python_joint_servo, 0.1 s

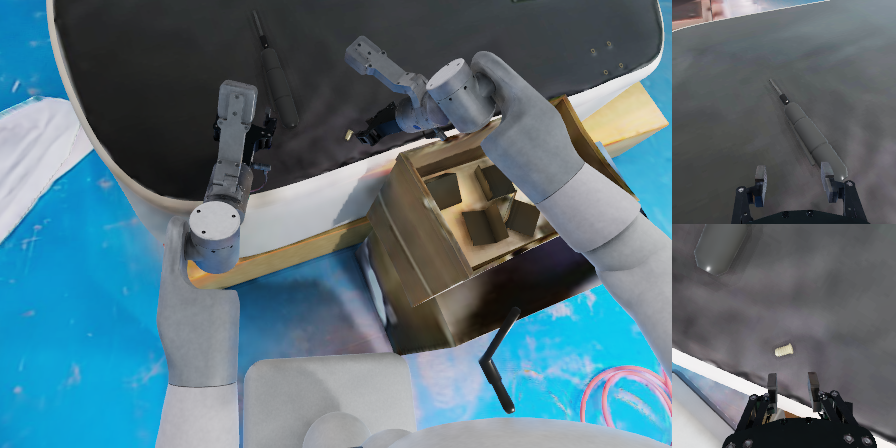R joints 56 12 -59 -63 27 63 19, 584 -20 827, 38 26 -89, 74 -66 13, 29. L joints 0 9 3 -100 -7 26 -5, 562 201 895, 94 -16 -29, -17 -99 -1, 52. Camera 154 193 1486, 33 -19 -92, -8 -98 17
right.servo_j([0.973, 0.218, -1.037, -1.102, 0.480, 1.092, 0.324])
right.gripper.move(0.029)
left.servo_j([0.002, 0.156, 0.054, -1.743, -0.129, 0.450, -0.094])
left.gripper.move(0.052)

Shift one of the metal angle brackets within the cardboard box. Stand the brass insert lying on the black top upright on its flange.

right.servo_j([0.962, 0.298, -1.017, -1.203, 0.491, 1.127, 0.329])
left.servo_j([0.001, 0.140, 0.095, -1.723, -0.105, 0.424, -0.081])
left.gripper.move(0.048)
